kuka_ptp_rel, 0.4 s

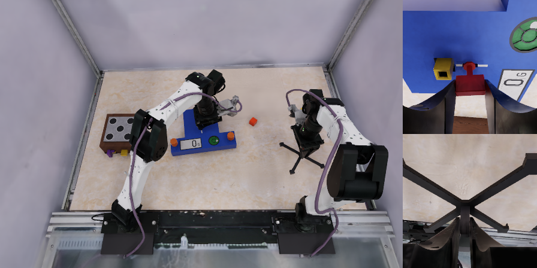R joints -4 87 64 -65 1 -14, 229 -331 102, 0 -1 -100, 18 -98 1, 10. L joints -36 132 123 -74 5 46, 374 49 91, 3 -13 -99, -99 -13 -1, 34. Camera -169 10 967, 49 4 -87, 0 -100 -4

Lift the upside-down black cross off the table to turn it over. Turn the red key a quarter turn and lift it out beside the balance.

R: PTP_REL {A1 0.00, A2 0.16, A3 0.00, A4 0.00, A5 0.00, A6 0.00}
R: GRIP(0.0)
L: PTP_REL {A1 -0.05, A2 0.43, A3 3.22, A4 -2.89, A5 0.31, A6 0.21}
L: GRIP(0.0)
